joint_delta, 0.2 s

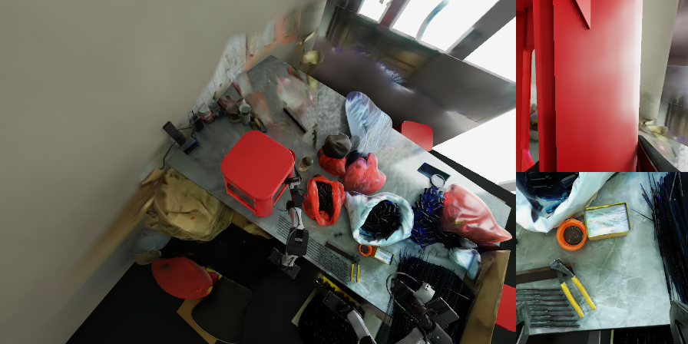R joints -13 77 98 -85 -6 -10, 272 -255 311, 46 1 -89, -2 -100 -2, 98. L joints 28 115 67 69 -20 -2, 464 521 307, 62 71 35, 70 -69 16, 45. Camera 81 469 1316, 24 18 -95, 59 -81 -1

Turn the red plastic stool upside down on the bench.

L502499502493514502455
